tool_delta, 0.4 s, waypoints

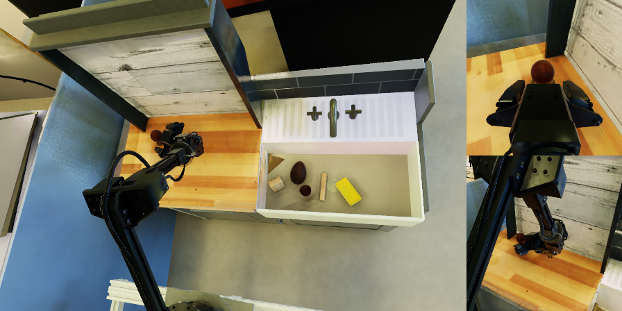R -394 663 292, -78 50 38, 43 -1 90, 56. Camera 792, -29 91 31, 95 30 0

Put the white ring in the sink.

R495499520499499500501
